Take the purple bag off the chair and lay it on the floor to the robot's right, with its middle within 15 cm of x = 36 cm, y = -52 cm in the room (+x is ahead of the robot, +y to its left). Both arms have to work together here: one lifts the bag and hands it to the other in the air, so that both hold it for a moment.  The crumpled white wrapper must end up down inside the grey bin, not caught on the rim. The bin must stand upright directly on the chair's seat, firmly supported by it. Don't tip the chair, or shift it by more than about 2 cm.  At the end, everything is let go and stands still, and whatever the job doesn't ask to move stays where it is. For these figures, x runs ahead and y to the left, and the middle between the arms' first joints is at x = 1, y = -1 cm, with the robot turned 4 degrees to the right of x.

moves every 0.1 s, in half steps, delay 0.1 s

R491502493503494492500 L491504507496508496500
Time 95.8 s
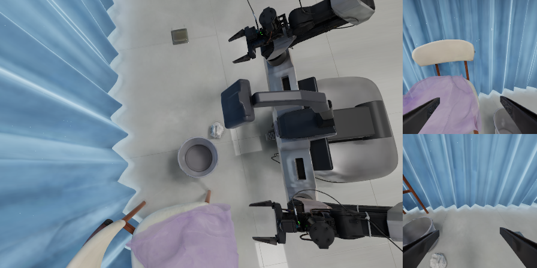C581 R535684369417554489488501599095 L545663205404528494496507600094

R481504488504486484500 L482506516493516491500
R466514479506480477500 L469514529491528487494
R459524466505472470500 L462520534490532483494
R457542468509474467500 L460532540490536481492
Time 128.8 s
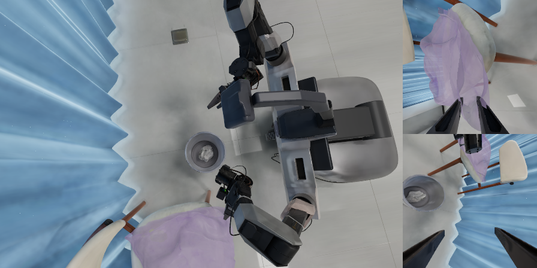C581 R514673304428554455451416477079 L528699197467558426531581550021

L491374469495530514490
L495376469499530514482
L498398476499530510484
L500420484501528508484
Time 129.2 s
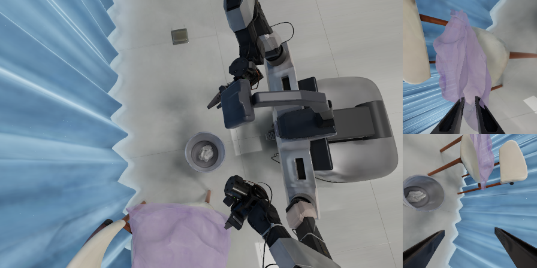C581 R514673304428554455451416477079 L526680194449557436545582537016

L498444498502528504485
L495460510502530502490
L490474521502532500490
L487482529502530498490
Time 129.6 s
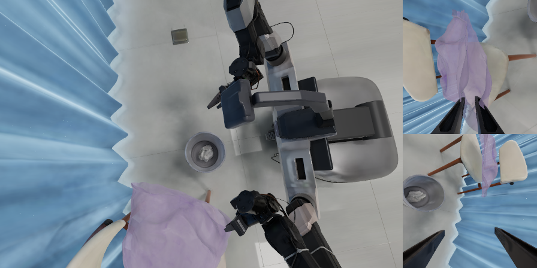C581 R514673304428554455451416477079 L525673197436559451556580524016

L486488539502530500490
L483494549502534500490
L484500557504534500490
L484502561504532500490
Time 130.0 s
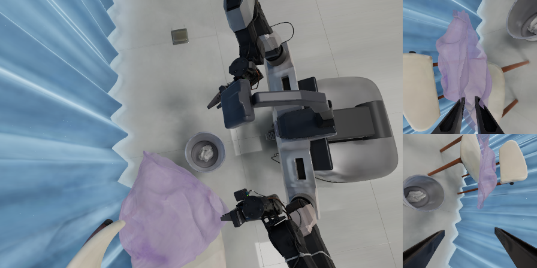C581 R514673304428554455451416477079 L521672208427561471561578511016

L483504567508530501490
L485508569508526501490
L491506547504516500490
L491512547508516501490
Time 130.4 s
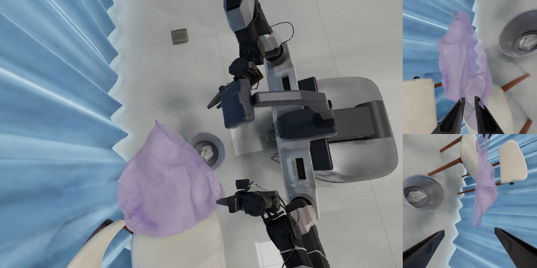C581 R514673304428554455451416477079 L519674221422562491562578503015

L488514557514518501490
L491512547510512501490
L494520544510510497490
L494522544515510495490
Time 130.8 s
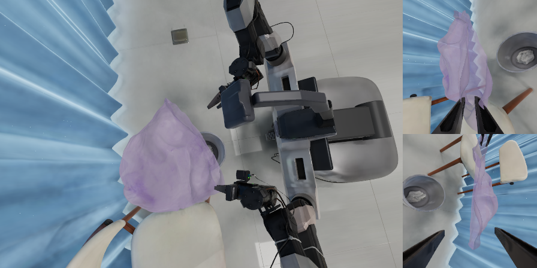C581 R514673304428554455451416477079 L517676234422562511562578503015

L492522535513506495490
L492516517
L495516512504500496490
L497518512506500497490
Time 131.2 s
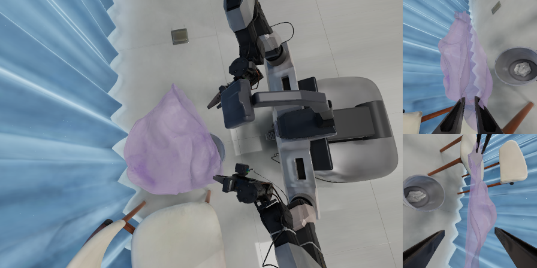C581 R514673304428554455451416477079 L516679241425562522565576506015

L495516508504498496490
L495514506502498496490
L496512502502498496490
L494510501504496498490
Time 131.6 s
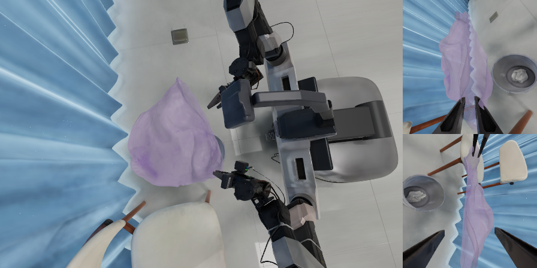C581 R514673304428554455451416477079 L517682244428563528567574507015

L494510501502496498490
L496512502502498498490
L496508498
L495504491498494500490
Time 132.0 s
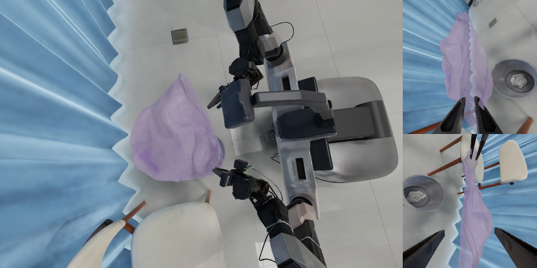C581 R514673304428554455451416477079 L516684246429563532568573509014

L495500489498494500490
L495500489498494500490
L495500489496492500490
L495498489496494500490
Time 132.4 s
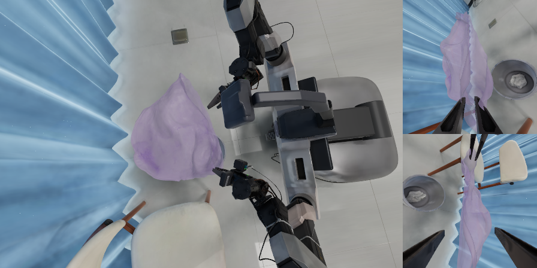C581 R514673304428554455451416477079 L516684246429563531568572510014

L497498494
L494498495
L498498500
hold
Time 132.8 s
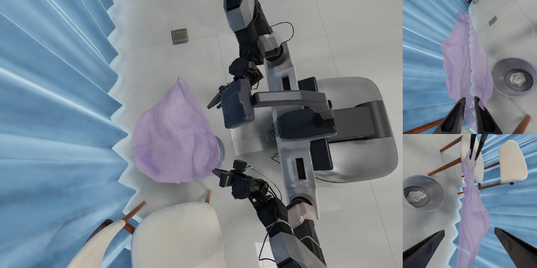C581 R514673304428554455451416477079 L516684245429564529569572509014

hold
hold
hold
hold
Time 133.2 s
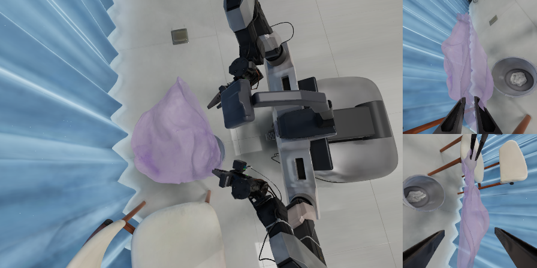C581 R514673304428554455451416477079 L516684245429564529569572509014

hold
hold
hold
hold
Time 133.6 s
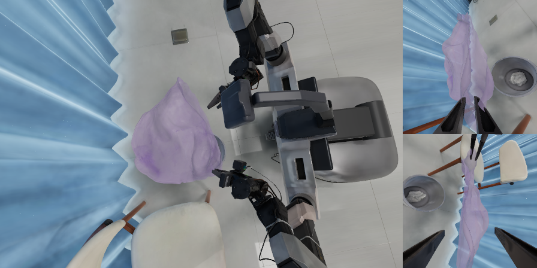C581 R514673304428554455451416477079 L516684245429564529569572509013

hold
hold
hold
hold
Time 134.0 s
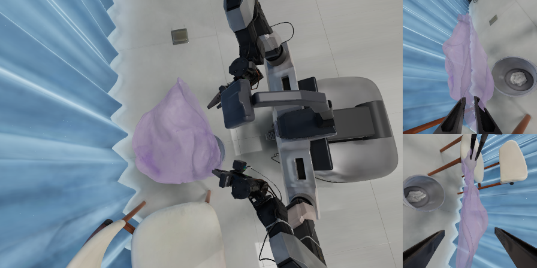C581 R514673304428554455451416477079 L516684245429564529569572509013

hold
hold
hold
hold
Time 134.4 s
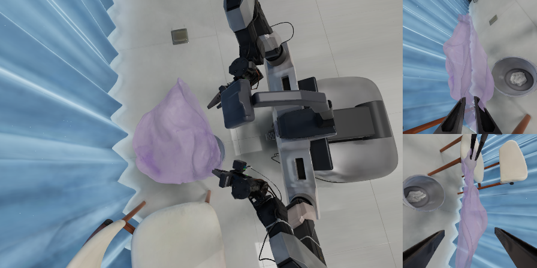C581 R514673304428554455451416477079 L516684245429564529569572509013

hold
hold
hold
hold
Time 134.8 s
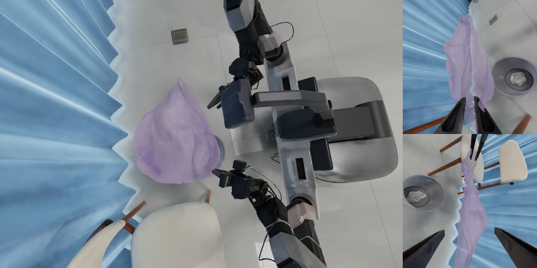C581 R514673304428554455451416477079 L516684245429564529569572509013

hold
hold
hold
hold
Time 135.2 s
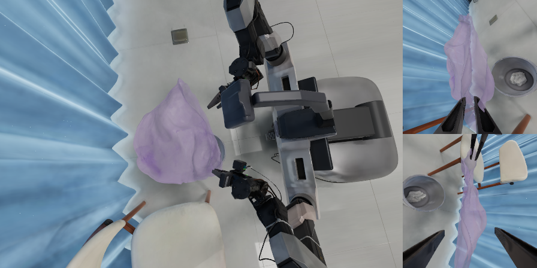C581 R514673304428554455451416477079 L516684245429564529569572509013

hold
hold
hold
hold
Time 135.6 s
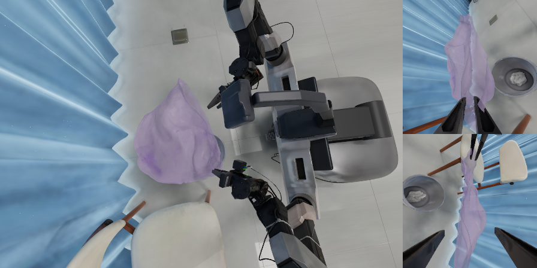C581 R514673304428554455451416477079 L516684245429564529569572509013

hold
hold
hold
hold
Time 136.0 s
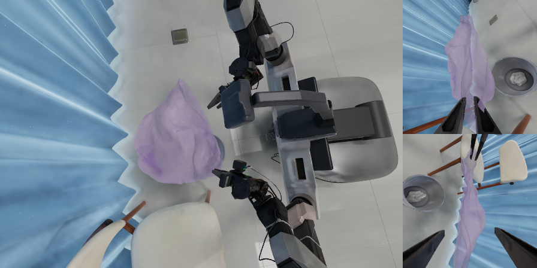C581 R514673304428554455451416477079 L516684245429564529569572509012

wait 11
R483520484494506501500
R467540471490510503500
R476542478498508502500
R478546478502506502495
R470540475498506502495
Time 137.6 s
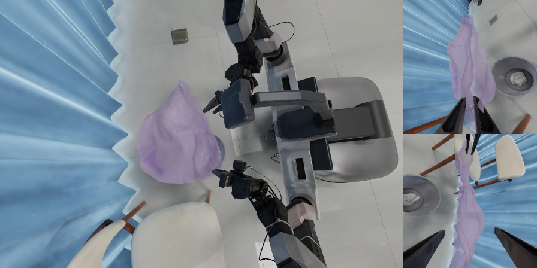C581 R509677300425549456452414487077 L516684245429564529569572509012

R472536481500506502500
R476530482502502500492
R474524483500502500492
R473520487500502500495
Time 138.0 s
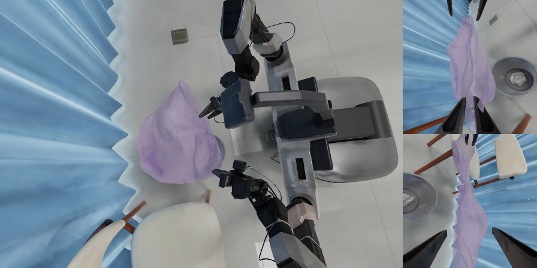C581 R504682296424548457452413488067 L516684245429564529569572509012

R485516492
R487512493502500500493
R485510492500500500493
R483512492
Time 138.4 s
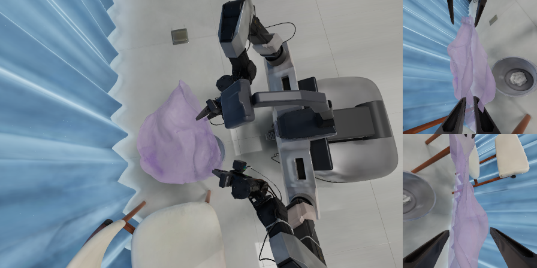C581 R502684295424548457452413488061 L516684245429564529569572509012

R484512494
R485512492
R485512492
R488510495
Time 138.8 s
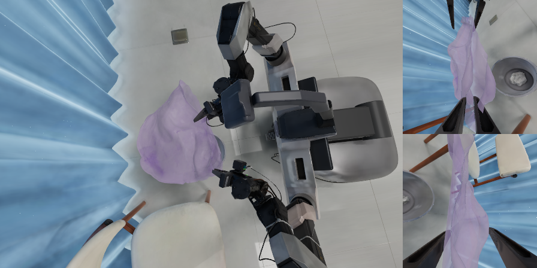C581 R499685293424548457452413488061 L516684245429564529569572509012

R494508499502502500460
R496506500502502500460
R496504500500500500460
R496502500500500500472
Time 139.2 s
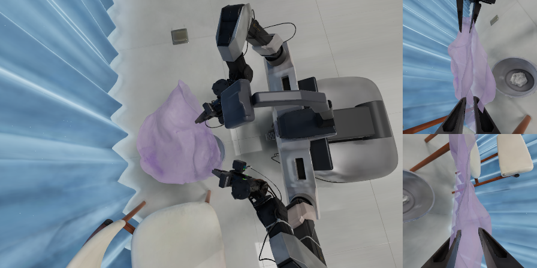C581 R499687293424549457452413487015 L515683245428563529568572511011

R494500501500502500485 L502504500
R496500502500502500486
R496500500500500500486
hold
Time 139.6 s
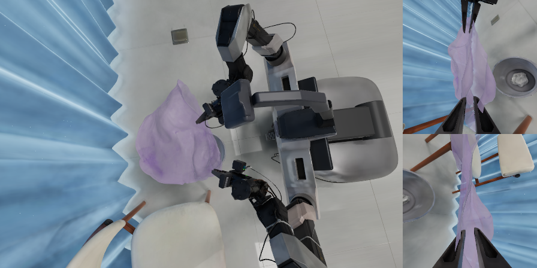C581 R499687293424549457452413487015 L515683245428563529568572511011

hold
hold
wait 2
L502502500500500500540
L502502500500500500540
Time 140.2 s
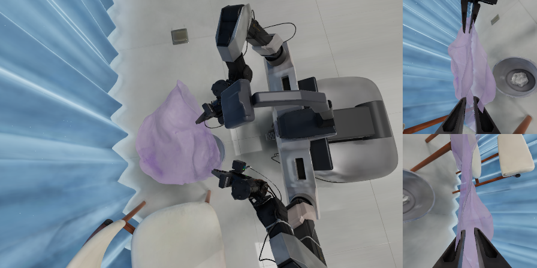C581 R499687293424549457452413487015 L515684245428564529568573510019

L500500500502498500530
R504500500 L496494500502498502511
R504500500 L496494500
L496494498
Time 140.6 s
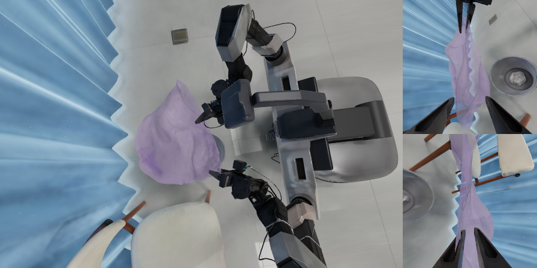C581 R498687293424549457452413487015 L516685245429564529569572509049

L496496498
R495514512500510496490 L498496500
R488528523503520494490 L498498500
R481548534507528493490
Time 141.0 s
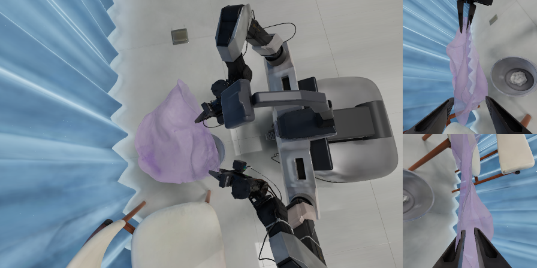C581 R497688295422550462450414491015 L516684245429564529568572509049

R480562540507532489490
R487548527507522493490
R487546529507522495490 L503522508501504494500
R484554537507530493490 L508546519501508488500
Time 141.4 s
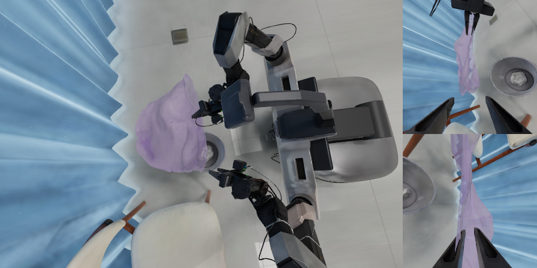C581 R494697302419555479444417498015 L516684246429564531569572510049

R487548529507522493490 L509546513499506490500
R492544523507518495490 L513558515497508486500
R491544529505522494490 L514568521500510482500
R488552535507526495490 L516580524498512480500
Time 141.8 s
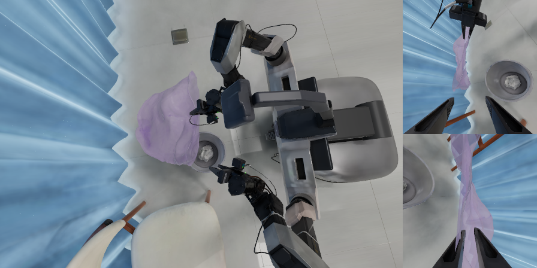C581 R492705308419559494441419507015 L517693250436568536575566507049

R488554537507526495490 L518586522498514480506
R490556537507526495490 L520588520498514480506
R492554537507526495490 L522588518498514478500
R494556538508524497490 L524588518498514478500
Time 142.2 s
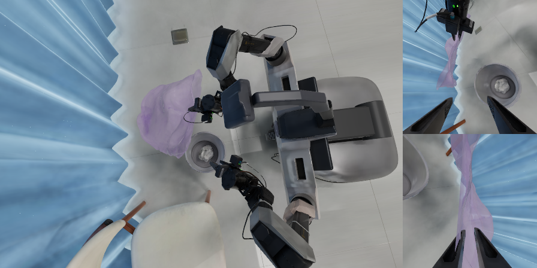C581 R489714315421561511441421516015 L520707255449574543582557501054

R494556540508524497490 L523586516500514478500
R496560542506526497490 L523586516500514480500
R496558542506526497490 L523586514500512480505
R498560544508526497490 L525586515502512480505
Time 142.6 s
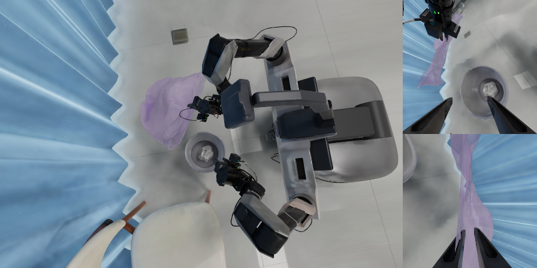C581 R488724323426561527444421525015 L524722258462579548588546494056

R499560546508526497490 L527586513502514480500
R499562548508526499490 L529586511502514480500
R501562548508526499490 L529586511502512482500
R503564549508526499490 L529586509502510482500
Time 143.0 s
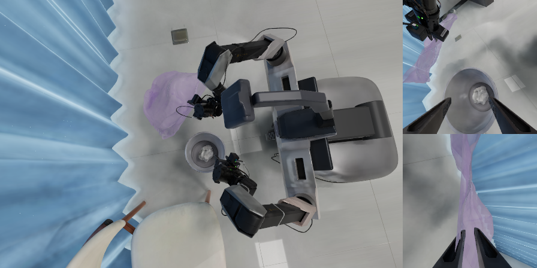C581 R488734332432560542449420532015 L529736261475581554592537487059

R503564551510524501490 L533586509502512482500
R503564555510524501490 L533584507504512482500
R506566557508526501490 L535584508504510482500
R506564557508526501490 L524556502501506488500
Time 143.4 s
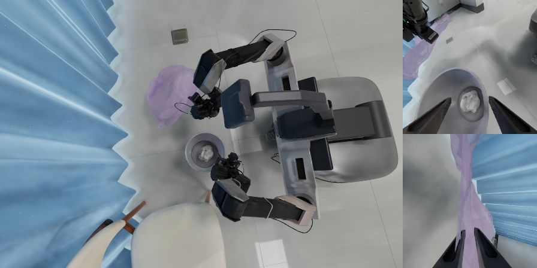C581 R488745342440557556458418538015 L534750264488581558594528480059

R506562557510524501490 L514528499499502494500
R508562557510524501490 L504506500
R508546541506516501490 L498502500
R508546541506514501490
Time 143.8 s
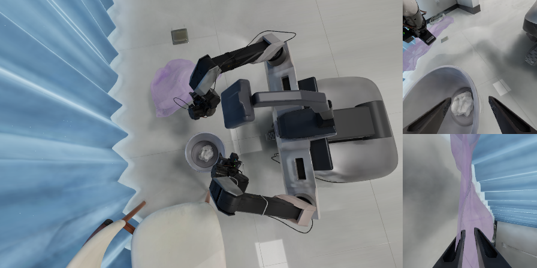C581 R489755352449553567465415540015 L536754264491581558595525479059

R507550547506518505490
R508558559508522505490
R512546545508516501490
R512544543508516501490
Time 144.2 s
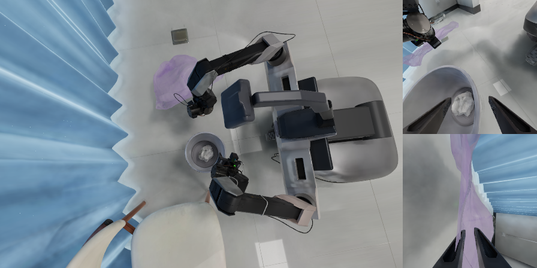C581 R490764360455549575474413541015 L536754264491581558594525479059

R511550549506518503490
R510556561508520505490
R513544548506514501490
R513552533502508498490
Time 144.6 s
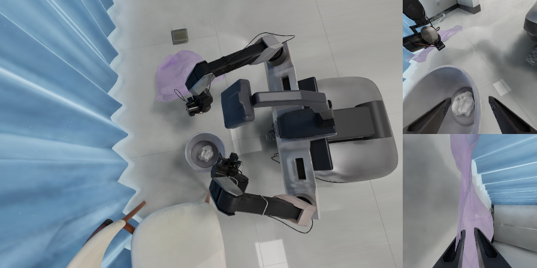C581 R491772369463545581482411541015 L536754264491581558594525479059

R509564527498504498490
R507572527498504500490
R513578527498504496490
R512582519495502493490
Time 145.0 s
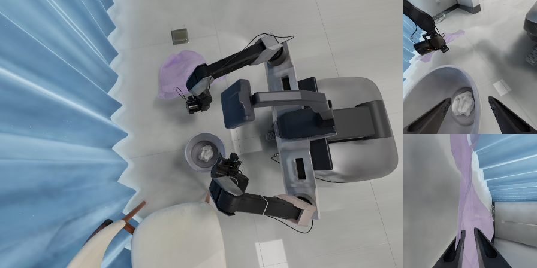C581 R491783373465545582484411542015 L536754264491581558594525479059

R511572513493500493490
R516586506483498490514
R520600498475496485512
R524580500483498484507
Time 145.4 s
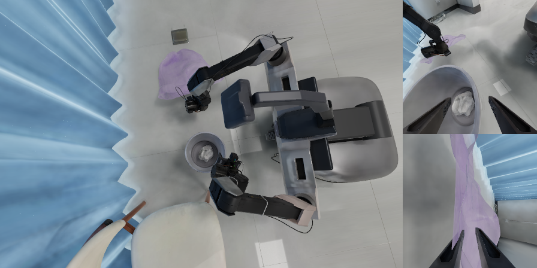C581 R491796374466553577482415550026 L536754264491581558594525479059

R513556507491500491509
R504550502487500493508
R502544504488500495505
R506532505492500495500
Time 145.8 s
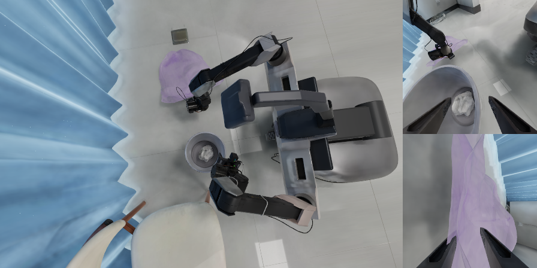C581 R492805374468560573478420556033 L536754264491581558594525479059

R508528505494500495506
R506526503496500496506
R506524505
R506522503496500498500
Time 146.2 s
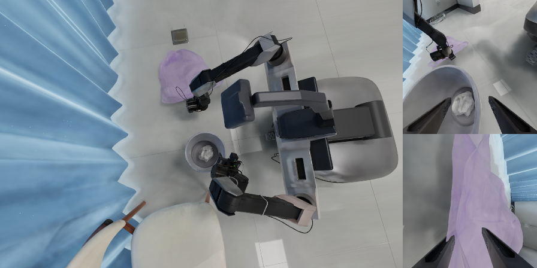C581 R492809374469563571477422558039 L536754264491581558594525479059

R508522505
R506520505496500496500
R504520504
R504514504
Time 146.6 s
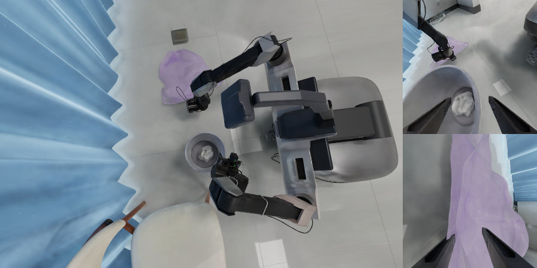C581 R492812374470565570476424560039 L536754264491581558594525479059

R504508502
R506506503
R504504502
R502504502
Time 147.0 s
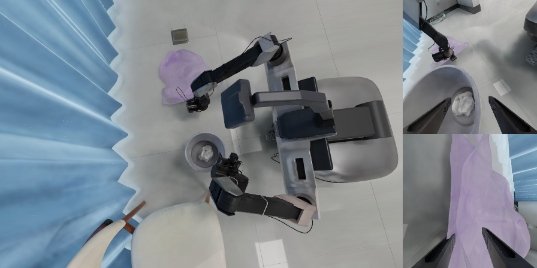C581 R492813374470565570476424560039 L536754264491581558594525479059

R502504502
R502502502
hold
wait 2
R505498490490500497508 L498518516
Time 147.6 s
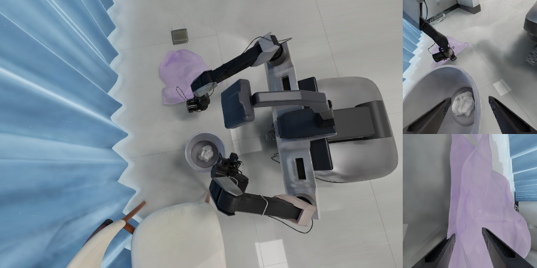C581 R492813375470565570475424560039 L536754264491581558594525479059

R510496479482500494508 L499538532
R513486469475500489517 L503550530500502498496
R504478460469500489513 L512550523
R500450464477500492515 L509544511500502498492
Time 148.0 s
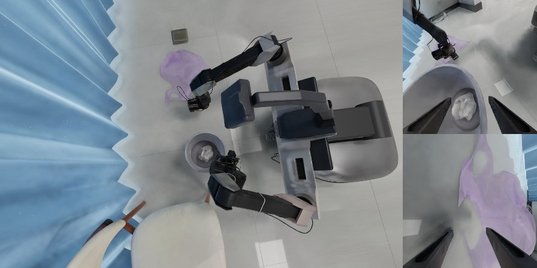C581 R497814370477578558469438572058 L534761268490581558594526480057

R497428468482500496509 L507540507500500498494
R495428467486500499505 L507532507
R491422473490500501500 L505530507500500498494
R490420481492500501500 L506530505500502498494
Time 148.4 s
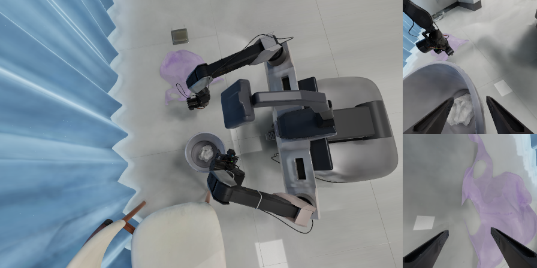C581 R499802367481584551467445577066 L534766270490581558594526480049

R492424483492500501500 L504530502
R487446485494500503500 L506522503
R489456489 L506512501
R493460491496500502500 L506504501
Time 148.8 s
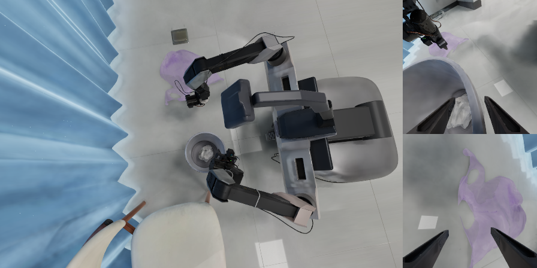C581 R498792365480585548467448579066 L534770270491581558594526480046

R497462492
R491464491
R493470491
R497476492
